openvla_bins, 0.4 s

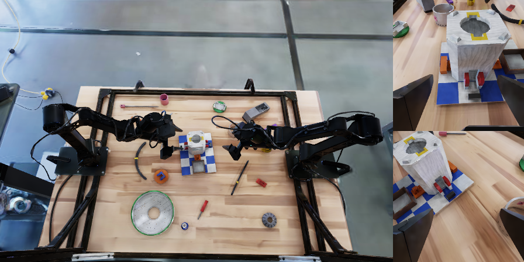R 144 40 1017, -66 0 75, 55 -68 48, 80. L -71 37 1030, 81 19 56, 6 92 -40, 79. Camera 1024, 1 -42 -91

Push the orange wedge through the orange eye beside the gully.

128 128 128 128 128 128 255 90 106 143 135 88 164 255
